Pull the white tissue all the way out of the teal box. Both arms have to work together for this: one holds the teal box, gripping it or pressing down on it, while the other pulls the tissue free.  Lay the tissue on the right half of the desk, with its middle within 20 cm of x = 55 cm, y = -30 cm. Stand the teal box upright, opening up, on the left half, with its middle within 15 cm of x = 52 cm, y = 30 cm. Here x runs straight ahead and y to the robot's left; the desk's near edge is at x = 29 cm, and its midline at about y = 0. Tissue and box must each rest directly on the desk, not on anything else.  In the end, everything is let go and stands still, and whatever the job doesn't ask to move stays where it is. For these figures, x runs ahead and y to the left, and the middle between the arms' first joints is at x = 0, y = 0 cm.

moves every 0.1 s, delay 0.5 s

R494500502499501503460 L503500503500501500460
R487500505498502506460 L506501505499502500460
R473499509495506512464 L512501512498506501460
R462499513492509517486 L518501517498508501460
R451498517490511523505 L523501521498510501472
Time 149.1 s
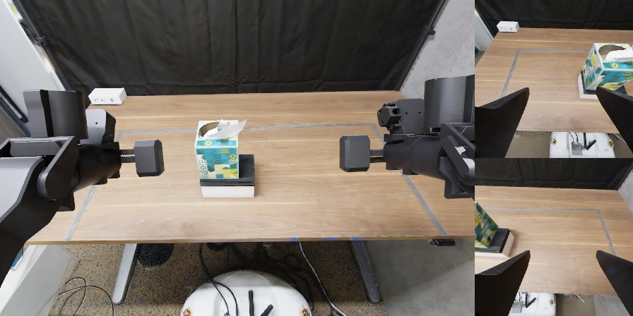C547 R568587339497564576600500504086 L443587336497562578600498506087

R446498520490512526500 L526502523497511501485
R443498520489512527500 L526502525497512501500
R443498520489513526500 L527503525497512501500
R443497520489513526500 L527503525497512501500
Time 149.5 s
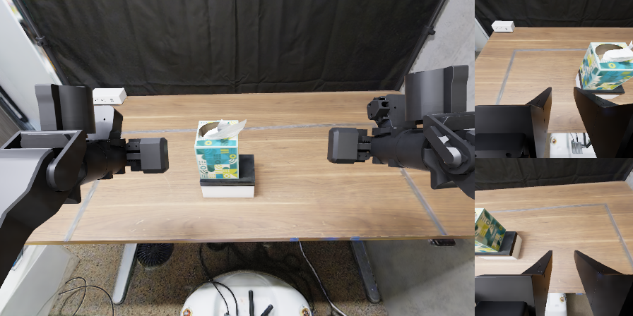C547 R558587343493569572599515495035 L447588340502564577600499499015

R443498520489512527500 L527502524497512501500
R444498520490512526500 L526503524496511501500
R445498520490512526500 L525502524497511501500
R454498517491510521500 L521502520497509501500
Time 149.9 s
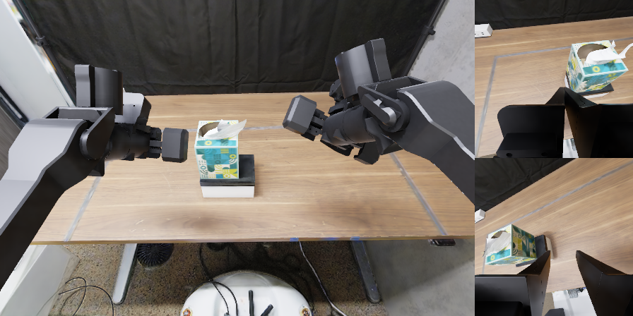C547 R535586351480575563585545474033 L458589350513567573599499483000

R463498513493508517500 L517501516498508501500
R475498508496505511500 L512500510499505500500
R485499505497503507500 L507501506499503500500
R493499502498501504500 L503500503
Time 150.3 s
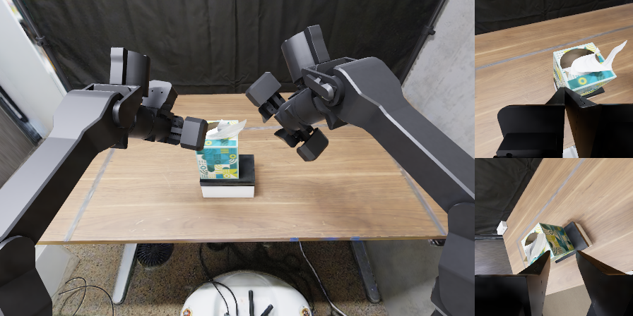C547 R512586359465574557558565452033 L468591360523571566595499468000

R498500501
hold
hold
hold
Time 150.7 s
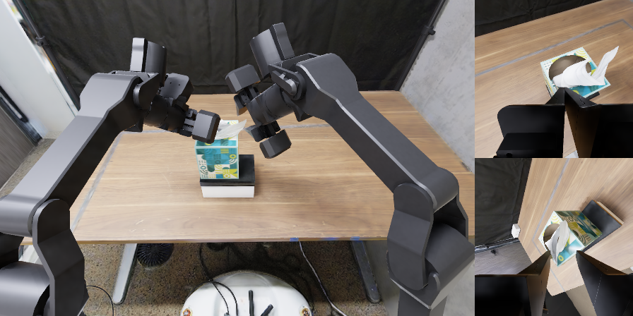C547 R501586363457572555542570442033 L473592365528573563592499460000

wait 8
R503501501 L501502500
R506502502500501499500 L502505500
R507507506 L506512501
R505512510501501500500 L509515501501501499500
R497518515 L507518501
R491520517 L505518501
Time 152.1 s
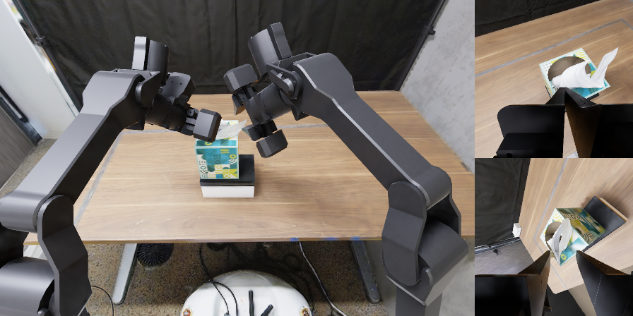C547 R501586363456572554541570441033 L474592365528573562592499460000

R490518515 L503516501
R491515512 L502514500
R494509508 L500512500
R497505505 L500509500
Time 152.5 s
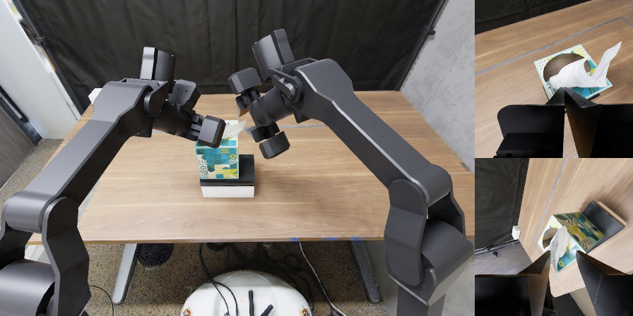C547 R503591367458571556540570441033 L476598365529572563591499459000

R499501503 L500506499
L500506499
L500505500
L500505500
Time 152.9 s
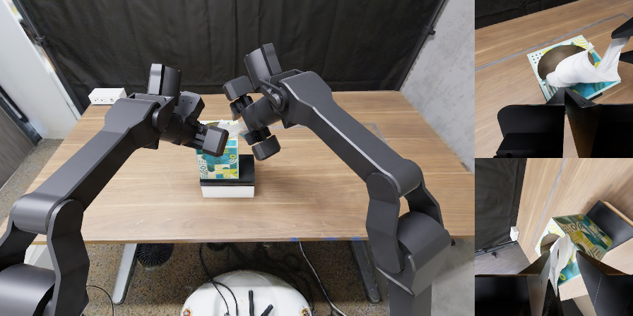C547 R499598371457572555540570441033 L477604365530572563591498459000

L500504499
L500504499
L500504500
L500504500
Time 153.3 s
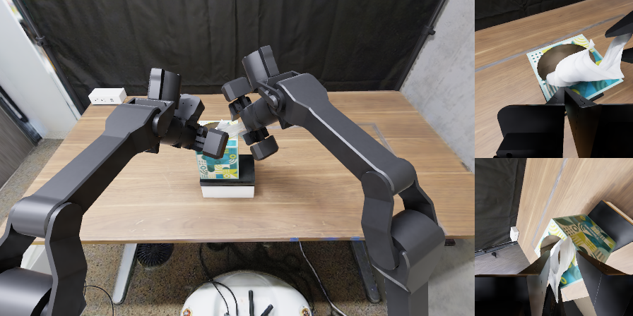C547 R498598372457571555540570441033 L477604366530571564591499459000

L500503499
L500504499
L500504500
L500505500
L500504499
L500505499
L500504499
L500503499
L500504500
L501505499
L500504499
L499503500
R499500499500500500467 L499504500
R500500500500501500467 L500503499
R501501500499501500482 L501503499
L500504500
L499503500
L500503500
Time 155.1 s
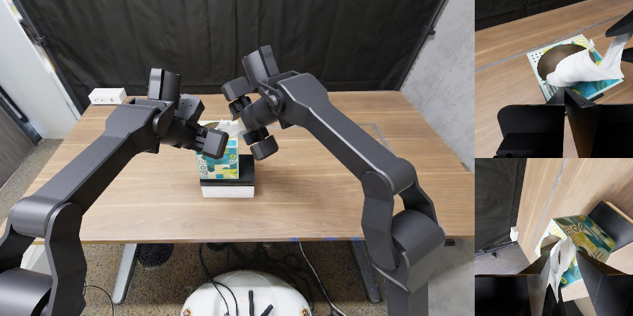C547 R498598372457571555540570441018 L477604366530571564591499459000

R500496500501500500500 L500503500
R501492499502500501500 L501503499
R502479498504502503500 L500503499
R503472497505503504500 L499503500
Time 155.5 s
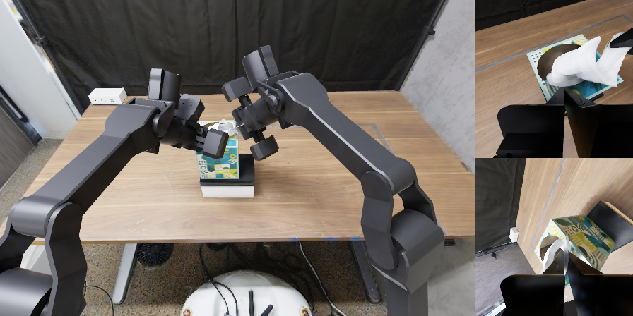C547 R498598372458572555540570440000 L477604366530571564591499459000

R503468497506503504500 L500504499
R504468496506502504500 L500503500
R503477497505502503500 L500503500
R502486498503501502500 L500503500
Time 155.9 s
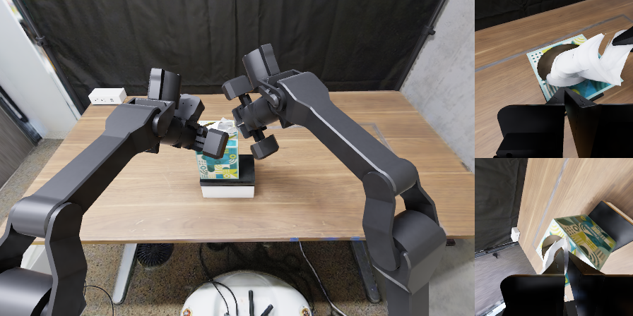C547 R499595372457570557539572442000 L477604366530571564591499459000

R500494500 L500503500
L500503499
L500503499
L500503500
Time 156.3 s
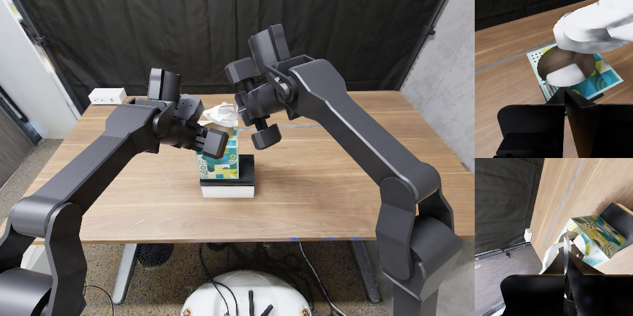C547 R500583371456562564533578447000 L477604366530571564591499459000

L500503500
L500503500
L500504500
L500503500
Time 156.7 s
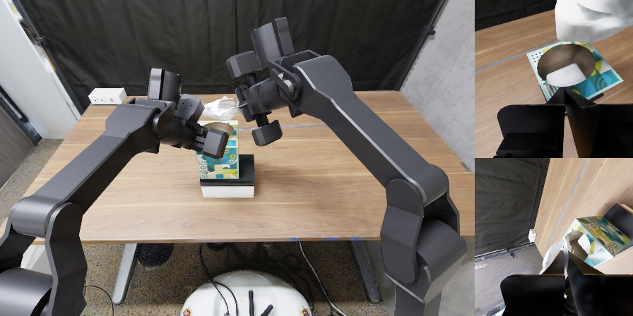C547 R500581371456561565532579448000 L477604366530571564591499459000

L500503499
L500503499
L500503499
R508502499499501500500 L500494500499500501534
R515504500498502500500 L500486500499500501534
R534510501497504498500 L499478500499500500527
R547514501496505498500 L498473499500500499505
R562518501495507497500 L497482501498494500500
R568520501494507497500 L496493504496487501500
R571522501494508497500 L495500505495483502500
R571522500494508497500 L493501506496483502500
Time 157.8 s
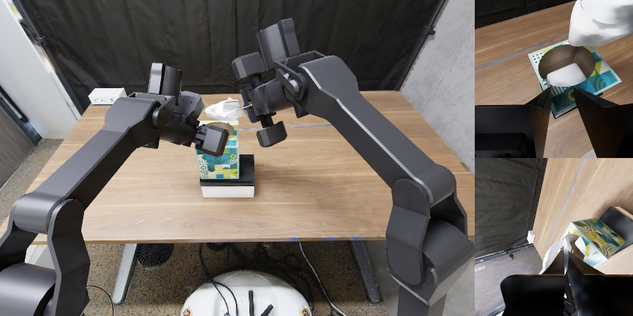C547 R506583371458563565531577444000 L477600366529573562591499459037

R567529501493508497500 L494502506496484501500
R563535501492508497500 L494502507496484501500
R556547500493508497500 L494501506496487501500
R550554500494507498500 L495501505497489501500
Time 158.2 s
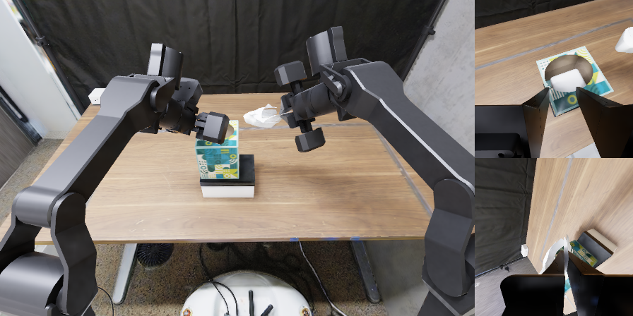C547 R533590372467570564527572436000 L476596367519576562596499472034

R538562500495506498500 L497501503498493501500
R530564500495506499500 L498500502499495500500
R522560500495505499500
R519552500496505499500
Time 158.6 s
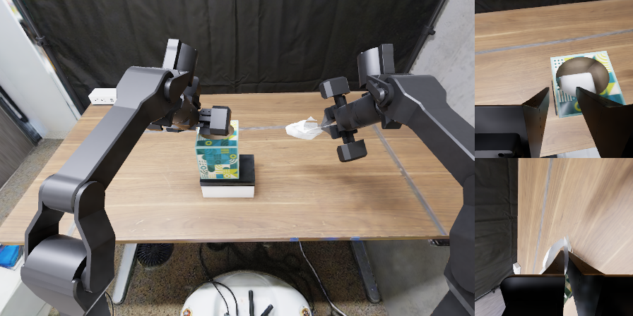C547 R559604372477577560522564426000 L473597369504580560600500493034

R515541500497504498500
R511534500498503499500
R507521500
R505514500499501500500
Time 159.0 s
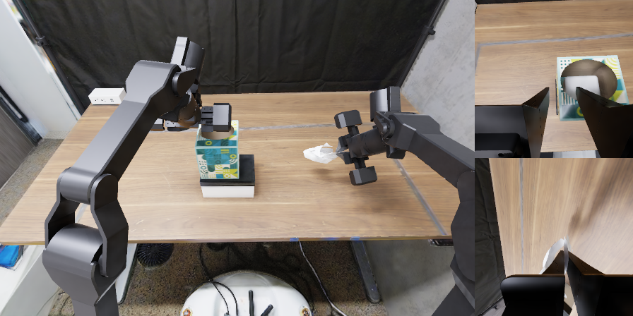C547 R572629371482581556517558420000 L473597370499581558600501500034

R503505500
R501502500
hold
hold
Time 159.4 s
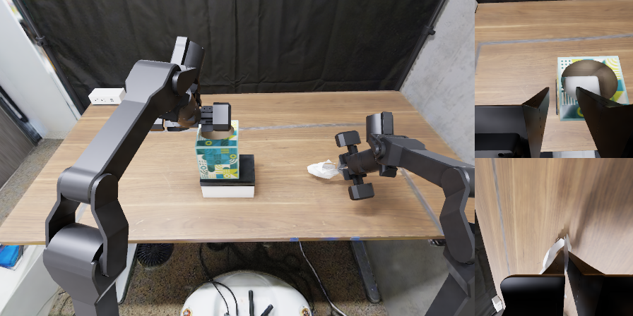C547 R576642371486583554514556418000 L473597370499581558600501500034

hold
hold
hold
hold
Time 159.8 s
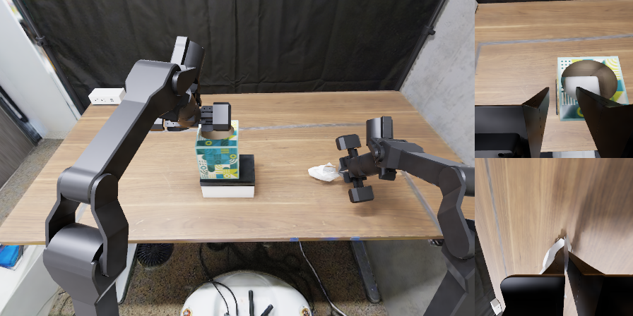C547 R577644371486583553514555418000 L473597370499581558600501500034

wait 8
R500500500500500500536 L500501501
R500500500500500500536 L499503502
R501497498500501500528 L500506504501499500500
R501493495500500500506 L500509506
R502487490 L500511508500499501500
R503481486 L499512509500499500500
R504471481 L499513510
R504466478 L500513510
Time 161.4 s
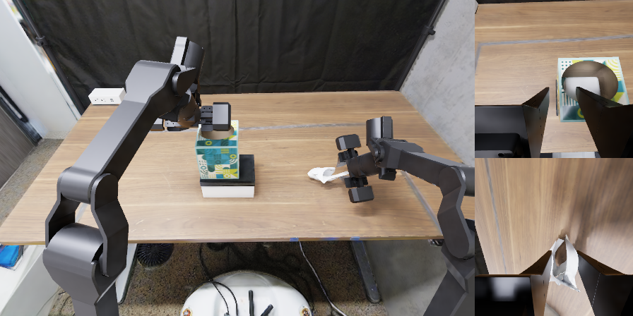C547 R577643371486583553514555418038 L473598371499581559600501501034

R504462479 L501514509
R503460482 L500513509
R503464484 L500511507
R502467486 L500509506
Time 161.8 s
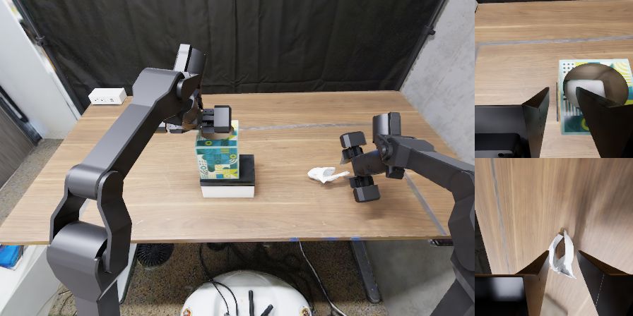C547 R578636366486583553514555418036 L472602374498580560600501502034

R501478490 L500506504
R501486494 L500504503
R500495498 L500502501
hold
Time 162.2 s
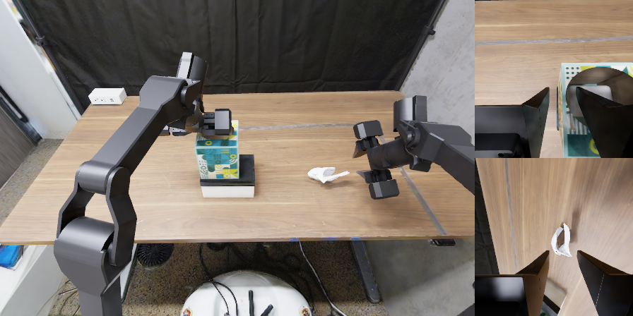C547 R580620359486583554514555418036 L472607378498580559600501503034

hold
hold
hold
L501501500500500500466
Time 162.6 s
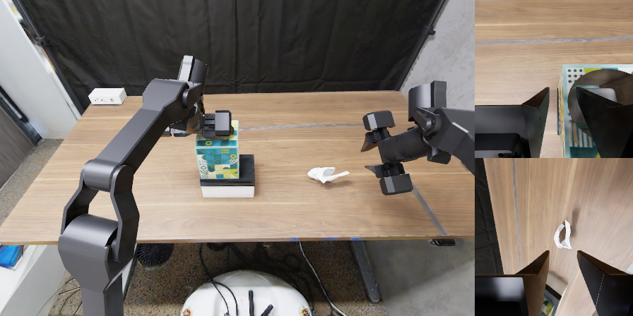C547 R580613357486583554514555418036 L472609379498580559600501503034

L501500500500500500466
L500501500500500500482
hold
hold
hold
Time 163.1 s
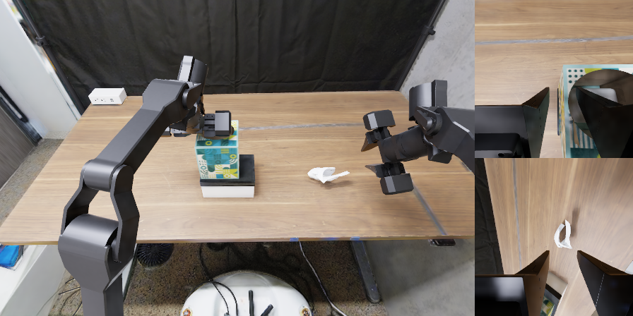C547 R580613357486583554514555418036 L472609379498580559600501503019

L500498500
L500495500
L500488500
L500483500
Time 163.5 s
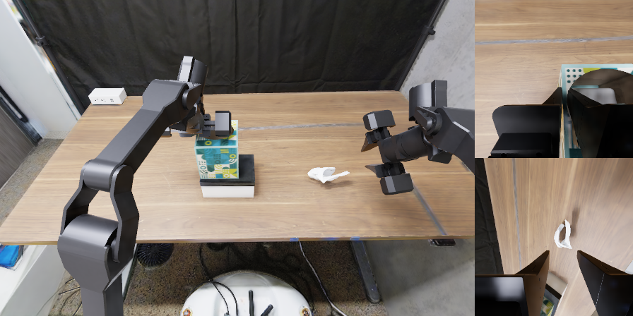C547 R580613357486583554514555418036 L472609379498580559600501502004

L500484500
L500489500
L500495500
L500497500
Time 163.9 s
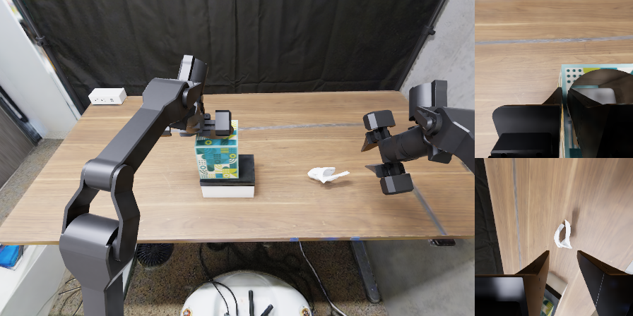C547 R580613357486583554514555418036 L472608379498581559600501502004

hold
L500498500
hold
hold
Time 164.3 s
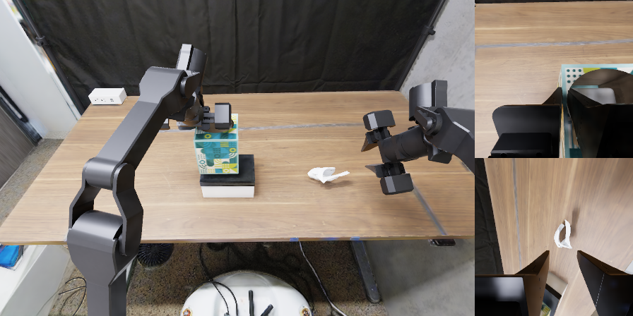C547 R580613357486583554514555418036 L472603379498581559600501502004

L495498499
L490498499
L477500498
L467499498
L454499497
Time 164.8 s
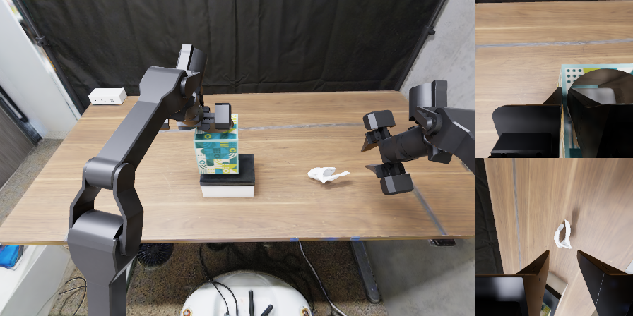C547 R580613357486583554514555418036 L472603379498581559600501502004

L446499495
L441500495
L440503495
L443511495
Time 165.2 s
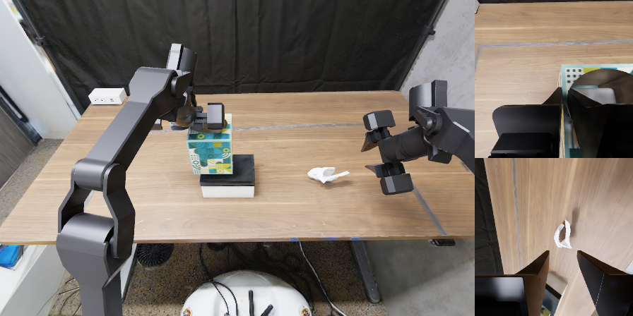C547 R580613357486583554514555418036 L464603378498581559600501503004

L445518495
L462531497
L477539498
L490540499
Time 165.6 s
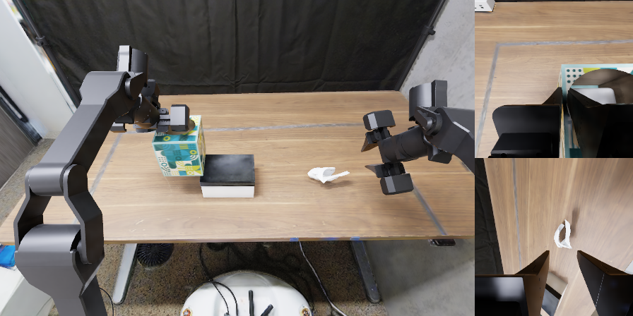C547 R580613357486583554514555418036 L441603376498581559600500503004

L494535499
L496527499
L499522500
L499514500
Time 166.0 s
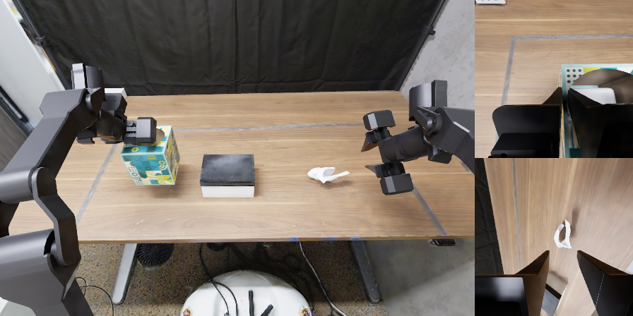C547 R580613357486583554514555418036 L425615374499581559600499503004

L500509500
L499504500
hold
hold
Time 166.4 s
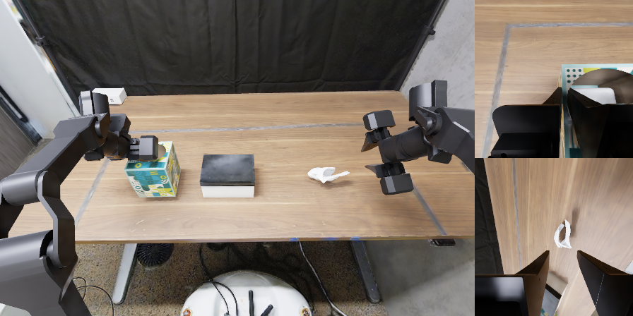C547 R580613357486583554514555418036 L423626374499580559600499503004

hold
L500501500500500500533
L500501500500500500533
L500498497500500500526
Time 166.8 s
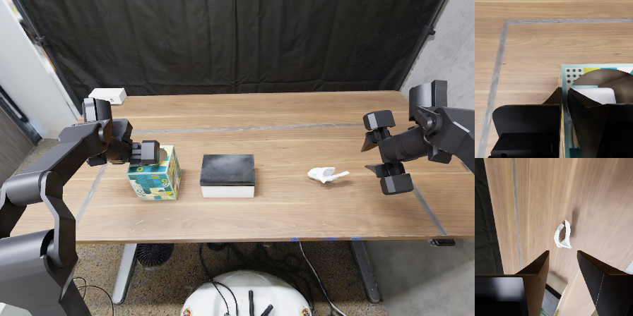C547 R580613357486583554514555418036 L423628374499580559600499503004

L500494495500500500505
L500487489
L500481485
L500472479
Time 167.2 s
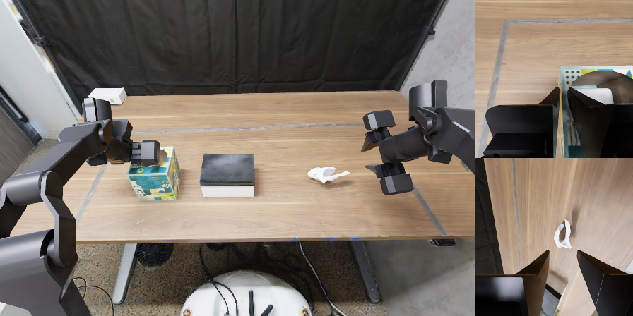C547 R580613357486583554514555418036 L423628374499580560600499503031

L500466476
L501464476
L501465478
L500476484
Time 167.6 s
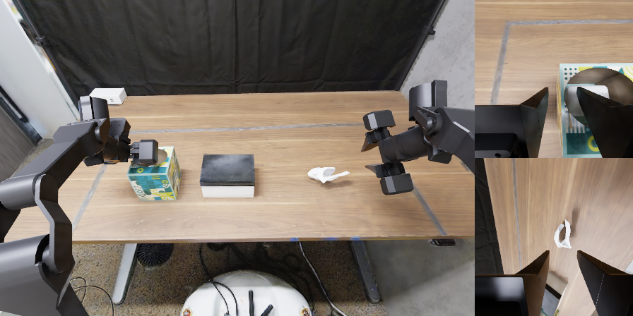C547 R580613357486583554514555418036 L423624370499580560600499503037

L499485490
L500495496
hold
hold
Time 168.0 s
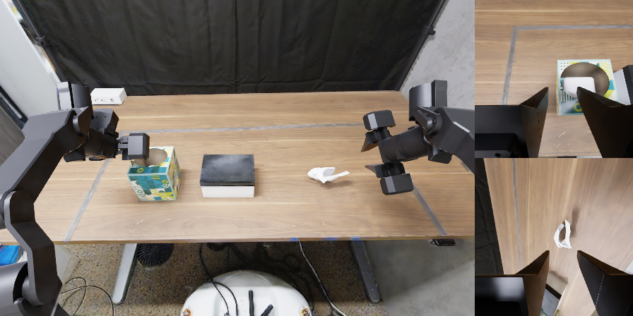C547 R580613357486583554514555418036 L423610361499580560600499503037

hold
hold
hold
hold
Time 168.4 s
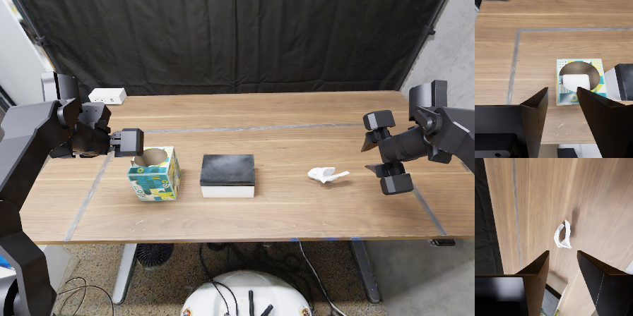C547 R580613357486583554514555418036 L423606359499580560600499503037

hold
hold
hold
hold
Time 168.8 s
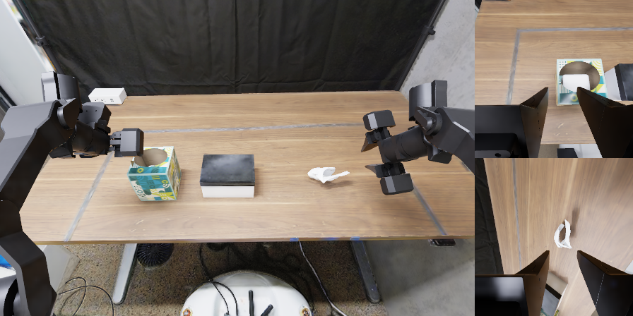C547 R580613357486583554514555418036 L423606359499580560600499503037

hold
hold
hold
hold
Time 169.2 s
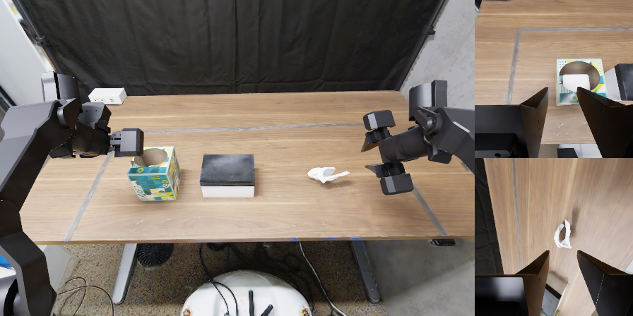C547 R580613357486583554514555418036 L423606359499580560600499503037

hold
hold
hold
hold
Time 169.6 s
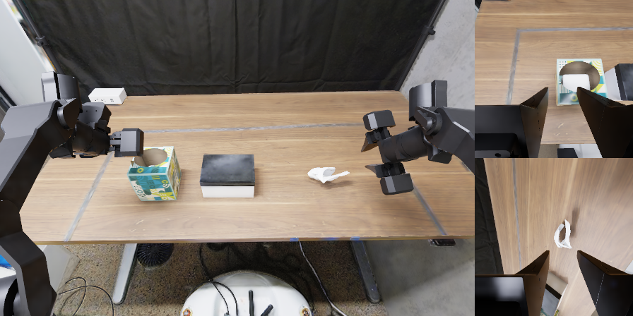C547 R580613357486583554514555418036 L423606359499580560600499503037

done
